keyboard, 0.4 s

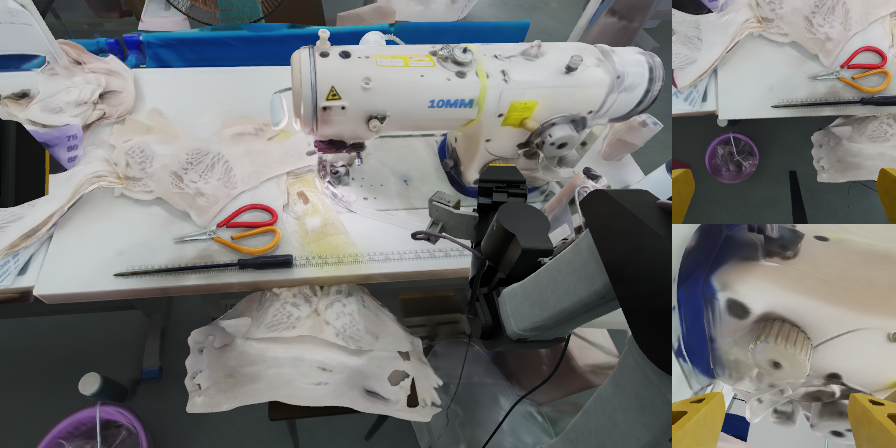R 275 462 382, 31 15 94, -23 -95 23, 62. L -285 246 200, -2 87 49, 100 -1 6, 94. Camera 554, 4 83 56, 100 -4 0

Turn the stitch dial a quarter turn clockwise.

R> d7 f7 w20 i2 e1
